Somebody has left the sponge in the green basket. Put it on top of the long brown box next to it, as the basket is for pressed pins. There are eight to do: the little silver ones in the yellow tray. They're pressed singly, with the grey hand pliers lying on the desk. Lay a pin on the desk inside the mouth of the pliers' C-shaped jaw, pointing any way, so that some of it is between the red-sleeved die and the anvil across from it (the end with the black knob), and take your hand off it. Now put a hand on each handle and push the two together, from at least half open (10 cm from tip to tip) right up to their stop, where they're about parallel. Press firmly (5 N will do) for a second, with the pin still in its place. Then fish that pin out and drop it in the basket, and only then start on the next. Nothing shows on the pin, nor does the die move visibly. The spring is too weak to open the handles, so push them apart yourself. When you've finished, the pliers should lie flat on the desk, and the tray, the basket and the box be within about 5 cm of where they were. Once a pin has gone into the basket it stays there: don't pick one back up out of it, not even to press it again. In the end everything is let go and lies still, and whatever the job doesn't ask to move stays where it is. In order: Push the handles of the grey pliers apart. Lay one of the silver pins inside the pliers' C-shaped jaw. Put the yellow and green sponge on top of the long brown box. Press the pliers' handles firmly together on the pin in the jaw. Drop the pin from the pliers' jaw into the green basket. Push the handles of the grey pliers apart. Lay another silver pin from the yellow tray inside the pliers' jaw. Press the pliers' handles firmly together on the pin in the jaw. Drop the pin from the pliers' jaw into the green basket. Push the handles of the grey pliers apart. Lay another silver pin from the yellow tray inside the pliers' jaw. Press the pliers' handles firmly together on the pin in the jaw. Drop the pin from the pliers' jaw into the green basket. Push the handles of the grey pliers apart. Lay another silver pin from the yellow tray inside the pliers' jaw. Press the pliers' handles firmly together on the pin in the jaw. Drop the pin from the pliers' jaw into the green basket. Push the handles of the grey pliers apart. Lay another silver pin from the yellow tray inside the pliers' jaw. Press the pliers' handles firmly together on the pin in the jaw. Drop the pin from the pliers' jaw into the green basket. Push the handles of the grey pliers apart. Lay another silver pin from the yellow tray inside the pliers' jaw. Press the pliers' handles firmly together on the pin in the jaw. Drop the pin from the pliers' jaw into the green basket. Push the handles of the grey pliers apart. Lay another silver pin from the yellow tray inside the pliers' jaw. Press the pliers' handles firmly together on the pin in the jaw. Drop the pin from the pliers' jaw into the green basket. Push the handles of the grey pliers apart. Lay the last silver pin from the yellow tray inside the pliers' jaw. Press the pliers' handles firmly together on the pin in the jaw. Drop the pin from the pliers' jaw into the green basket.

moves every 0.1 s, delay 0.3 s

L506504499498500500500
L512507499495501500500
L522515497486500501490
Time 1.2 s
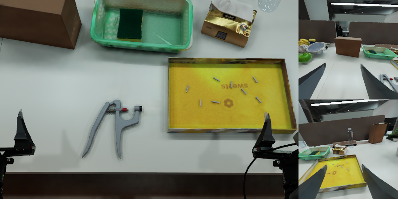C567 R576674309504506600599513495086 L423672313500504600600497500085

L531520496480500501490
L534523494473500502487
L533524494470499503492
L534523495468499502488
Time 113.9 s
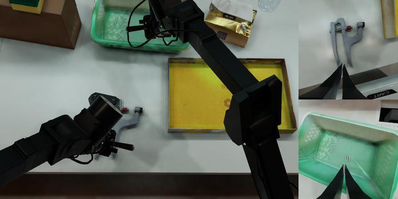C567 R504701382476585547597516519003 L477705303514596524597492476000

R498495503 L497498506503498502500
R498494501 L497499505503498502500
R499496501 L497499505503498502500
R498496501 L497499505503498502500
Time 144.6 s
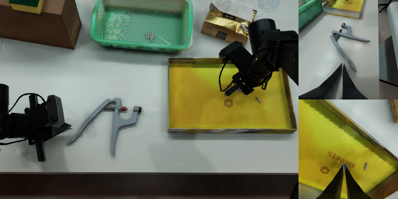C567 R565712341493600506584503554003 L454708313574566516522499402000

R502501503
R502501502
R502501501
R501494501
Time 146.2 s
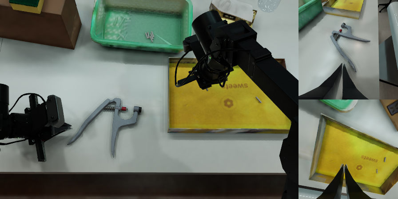C567 R534699338496599510595500531003 L454708313574566516522499402000

R437500485497515501499
R442503485497512500499
R447506485497510500499
R465509488497507499499
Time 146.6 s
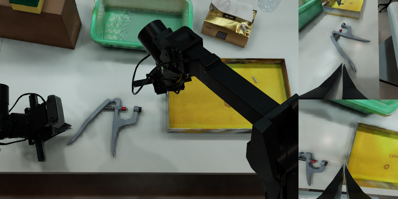C567 R509700335496599511599502514003 L454708313574566516522499402000

R481511490497504499499
R495505494498503499499
R500499497
R500496498
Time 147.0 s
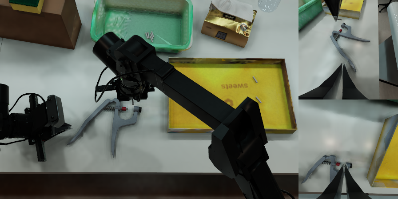C567 R490704332497599511600502505003 L454708313574566516522499402000

R500496497
R500496497
R500496497
R500497497
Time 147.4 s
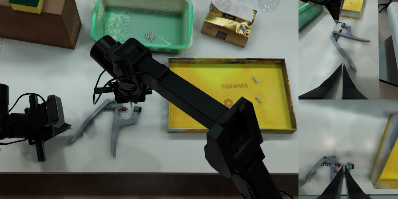C567 R490705331498599510600502503003 L454708313574566516522499402000

R499498498
R499499498
hold
hold
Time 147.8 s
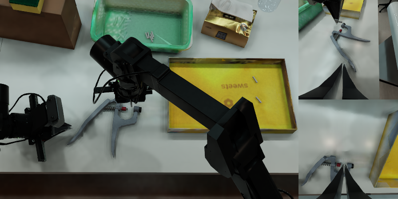C567 R490705331498600510600501502003 L454708313574566516522499402000

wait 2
R500508501500499500499
R499516503
R498522503
R498524503
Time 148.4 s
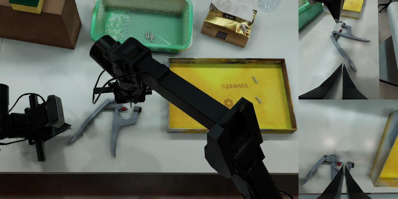C567 R490705331498600509600502502003 L454708313574566516522499402000

R500518502
R500510502
R500505502500499500514
R500504502500499500507
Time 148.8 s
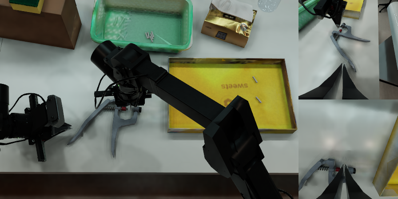C567 R490710331498600509600502502003 L454708313574566516522499402000

R501504501
R501504502
R501504501
R500502501
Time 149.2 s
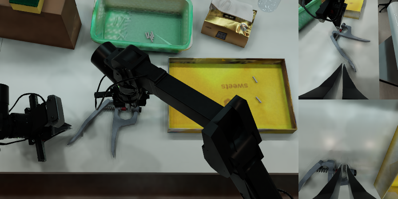C567 R489711331498600509600502503009 L454708313574566516522499402000

hold
R500495501
R500488502
R501480501
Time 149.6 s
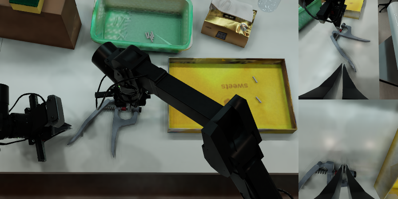C567 R490712331498600509600502503008 L454708313574566516522499402000

R502477500
R500480491504491503505
R499485482508483507505
R494489477515473514508
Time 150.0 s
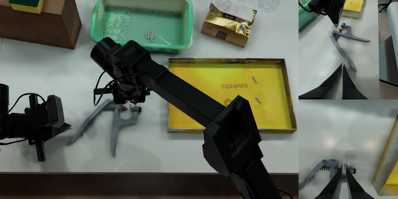C567 R489707332497599510600503503008 L454708313574566516522499402000

R488490479520467519505
R487493482522463521507
R486494484523462521505
R486495483523462521507
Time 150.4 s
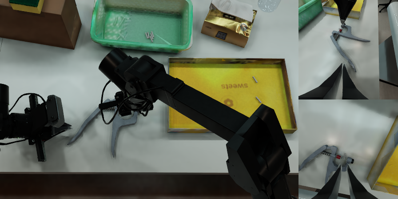C567 R491704324485597517596510526015 L454708313574566516522499402000

R486494483523462521505
R487493482523462522508
R487493480524462522505
R488494479523464521508
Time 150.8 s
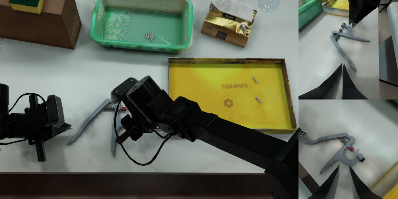C567 R489706315453585525570519569024 L454708313574566516522499402000

R488494479521466519506
R490498484515477513500
R492504487508488508500
R495503493503496504500
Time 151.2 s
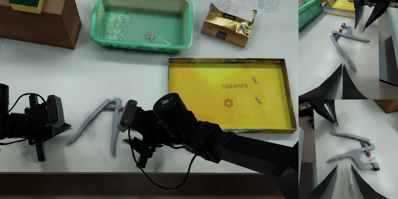C567 R487707307426565516529511595033 L454708313574566516522499402000

R496499497501498503500
R497496499501498502500
R497497498
R498498498
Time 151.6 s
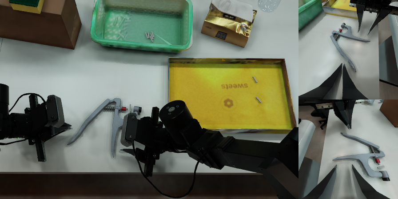C567 R486708303419558510515503599035 L454708313574566516522499402000

R498498498
R498498499
R498498500
R498498500
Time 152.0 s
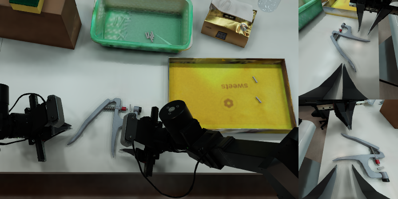C567 R485708303419557510514503599035 L454708313574566516522499402000

hold
hold
hold
hold
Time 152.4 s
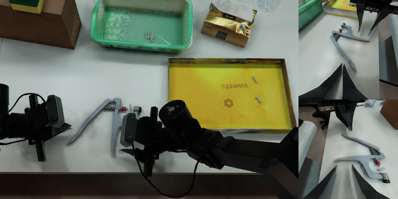C567 R485708303418557509513503599035 L454708313574566516522499402000

R498505500 L501506500
R496510500 L503513500500501500500
R495511500 L508515497500503499500
R494509501 L512513495501503499500
R495505502 L517507490501507497500
R498502502 L519502487501511496500
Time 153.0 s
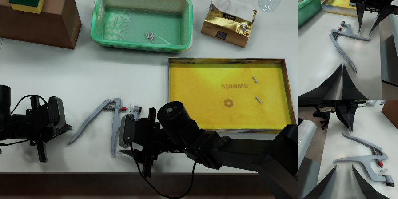C567 R484710303418557508512503599035 L454711313574566515521499402000

R500500502 L523499485501513494500
R500500502 L524497485501514494500
R500500502 L522497488500512495500
R500500502 L518498491500510495500
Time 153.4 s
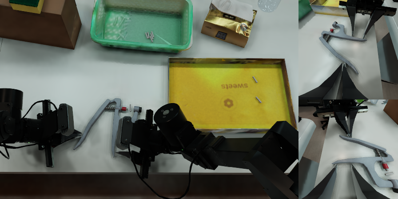C567 R482712302418557508512503599035 L460714309577563508511499401000

R498498500501500501500 L513497492499506495500
R494496499501498503500 L509497492498504495500
R493494498501497504500 L508496493498503496500
R491493496501497504500 L509496492498503495500
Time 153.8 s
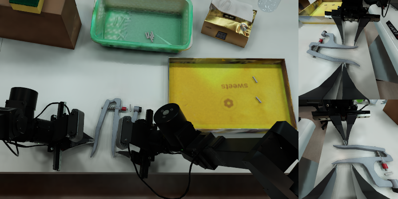C567 R482712303418557509512503599035 L468713305581559498497500400000

R491492496501497504500 L508496492498503495500
R492492496501497504500 L508496492498503495500
R492493496501497504500 L508496492498503495500
R492493496501497504500 L508496492498503495500
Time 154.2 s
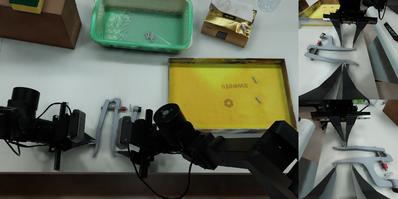C567 R482712303418556509513503599035 L468712305582557496496499400000

R492492496501497504500 L508496492498502495500
R492492496501497504500 L508496492498502496500
R492492496501497504500 L508496493498502496500
R492492496501496504500 L508496492498503496500
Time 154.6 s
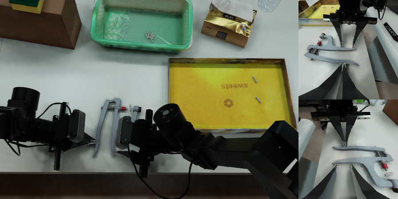C567 R482712303418556509513503599035 L468712305582557496496499400000

R492492496502496504500 L508496492498503496500
R492492496501497504500 L508496492498503496500
R492492496501497504500 L508496492498503496500
R492492496501497504500 L508496492498503496500
R492492496501496504500 L508496492498503496500
R492492496501497504500 L508496492498503496500
R492492496501497504500 L508496492498502496500
R492492496501497504500 L508496492498502496500
R492492496501497504500 L508496493498503496500
R492492496501496504500 L508496493498503496500
R492492496501496504500 L508496492498503496500
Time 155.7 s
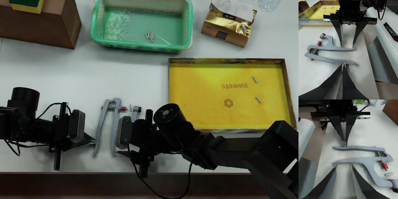C567 R482712303418556509513503599035 L469712305582557497496500400000

R492492496501496504500 L508496492498503496500
R492492496501497504500 L508496492498503496500
R495494497501498503500 L505498495499502498500
R498497499501499501500 L502499497499501499500
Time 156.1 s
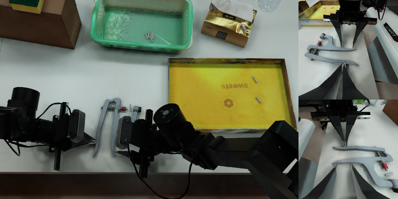C567 R482712303418556509513503599035 L469712305582557496496499400000

R501498500500500500500 L499501498500500501500
R504500501 L496502500500499502500
R508496500499502499500 L490496498
R511491499498503498500 L484490495
R510482500492513493500 L484485491
R509478501487522488500 L486484487
R508481507482531484492 L492490490
R509489513479535481492 L496497495
R512499519477538480492 L499501498
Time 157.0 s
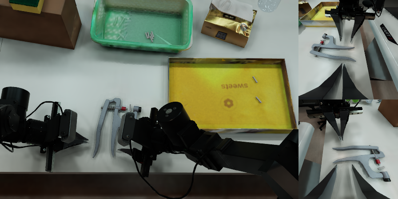C567 R484706303421560514522506597035 L464708303582557497497500400000

R512503521477538480500
R514507522477538479494
R514506521477538479500
R514504522478538479494
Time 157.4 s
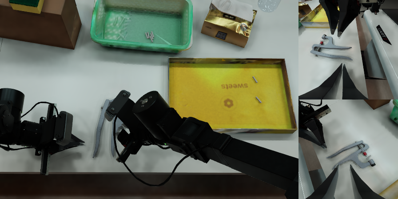C567 R484699310443578527561518577026 L463706302582557496496499400000

R516504523478537480500
R518507524480534481493
R518509523482530482495
R517513517488518487500
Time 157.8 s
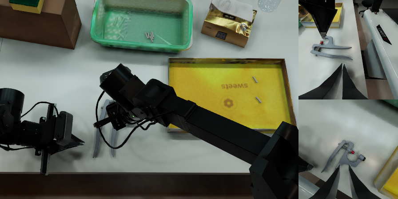C567 R484699320474594523591516537019 L463706302582558497496500400000

R516514510494508492500
R511508503498502496500
R506502501
R505500500
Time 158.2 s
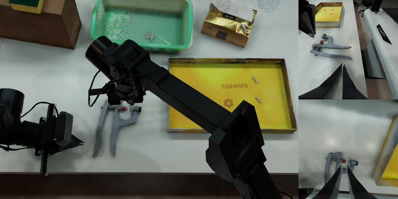C567 R487703330495599511600505505013 L463706301581558497496499400000

R506500499
R505500499
R505500499
R505499499
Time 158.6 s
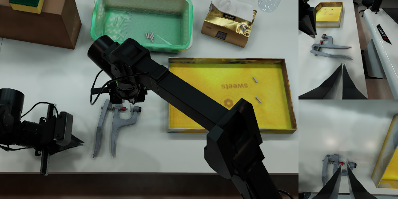C567 R488704331496599510600504504013 L463706301581558497496499400000

R504499499
R502499500
hold
hold
hold
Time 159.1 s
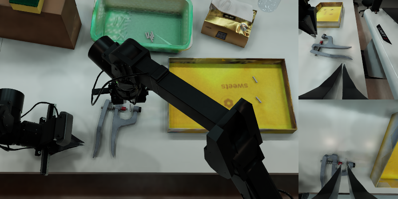C567 R489704330498600510600502504013 L463706301581558497496499400000

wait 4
R501505500499503500500
R502510501499506500500
R502517501500507500500
R501522501500507500500
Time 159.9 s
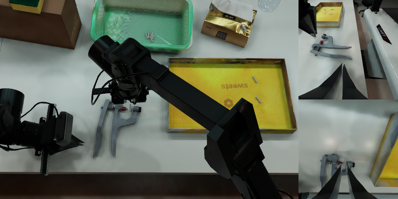C567 R489704331498600510600502504013 L463706301581558497496499400000

R499521501500504501500
R498518501
R499512500
R499507500
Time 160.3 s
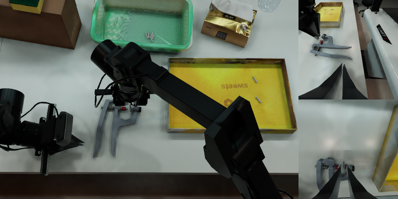C567 R490709331499600509600502497013 L463706301581558497496499400000

R499504500499501500488
R499503499499501500488
R499503499
R500503499
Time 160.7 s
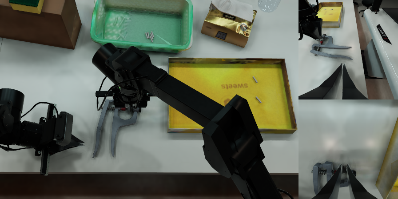C567 R490712331498599510600502496008 L463706301581558497496499400000

R500503499
R499503499
R500502499
R500502499
R499495501
R498487503
R500475506501499500499 L502499501499496502500
R502465508503499501499 L504499501497491504500
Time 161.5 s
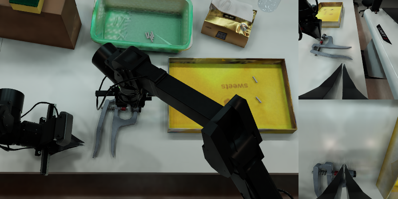C567 R490712331498600510600502495002 L463706301581558497496499400000

R507454517508497503499 L508498504493479508500
R511445525512494504499 L511499506488469512500
R513453544518492506499 L511498510486461514500
R515468557521491507499 L510498511484455516500
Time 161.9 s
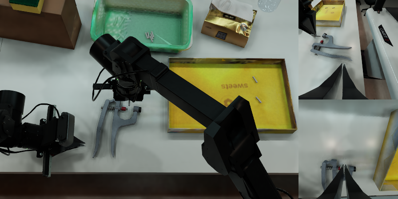C567 R489705333497599510600503495002 L464706301579561501503498400000

R516486566521491507499 L508498511484453516500
R515491569521490507499 L507498510484452516500
R513490571520490507499 L506498510484451516500
R510493571518490507499 L506499508485451517500
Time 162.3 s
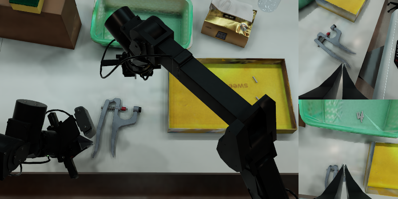C567 R494693349488595528599511505002 L469705301560577520546487412000

R509512560513493504499 L504501507486454517500
R507527549509495503499 L503501506487457516500
R502527531505496502499 L503504505492470511500
R499518519504497501499 L503508504497483506500
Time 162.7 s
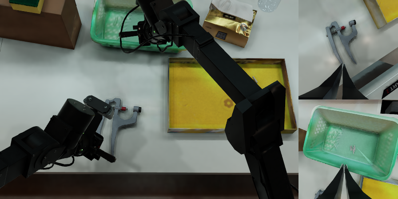C567 R501694375478587545597517516002 L473705303527592528587489451000

R496500511504498501499 L502506503500492502500
R495491507504499502499 L501501505502496501500
R497489504504499501499 L501498505502498500500
R497490504503499501499 L501498505
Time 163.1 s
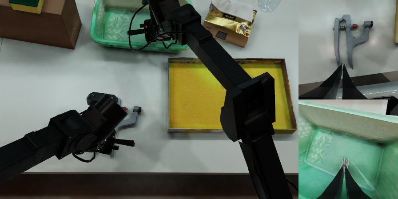C567 R504707384476586546597517519002 L475707303508597522598497481000

R498490503503499501499 L500499504
R498489503503499501499 L500499504
R498492502 L500499504
R498492502 L500499503
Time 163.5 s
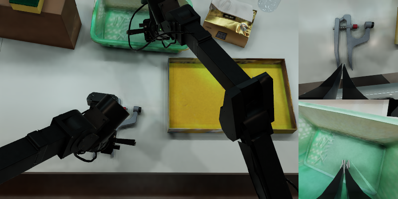C567 R503707385475585547597517519002 L475707304507597522598497483000

R498494501
R499496501
hold
hold
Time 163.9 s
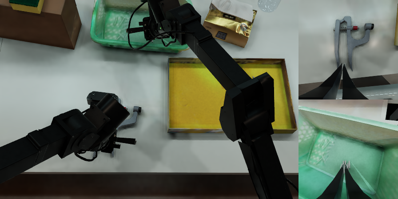C567 R503706386475584548596518520002 L475707304507597523599497484000

hold
hold
R500501500500500500514 L499507499500500500514
R500501499500500500512 L498514499501500500506
R500502499500500500508 L497519498
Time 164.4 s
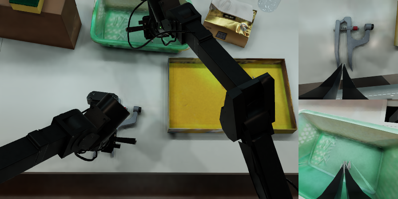C567 R503705386474584549596518521002 L475707305507597524599497484000

R500501500 L499519499
R501491497500500500500 L500511500500500500517
R503483494499499499500 L500505501500500500518
R513469483496497497500 L496501500500502500525
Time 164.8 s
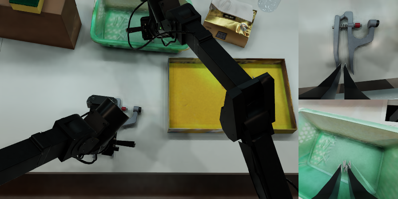C567 R503705386474584548596518521013 L475712304507597524599497484003

R523460474494495495500 L492501500499504501516
R541471466492493493500 L490501499499506501522
R555489461491491492500 L491501499499508500515
R562506460489490490500 L491501499499509500522
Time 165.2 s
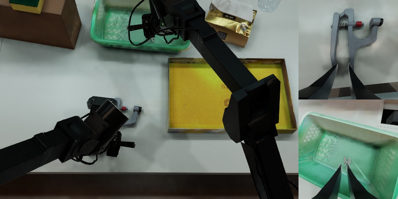C567 R505697382474585546596517523013 L474713305507597525599497484029

R561509461490490490500 L492501500500510500515
R557509461490489490500 L492501500500510501522
R556509460490488491500 L493501501499510501515
R558511460489488491505 L495501500499507500509
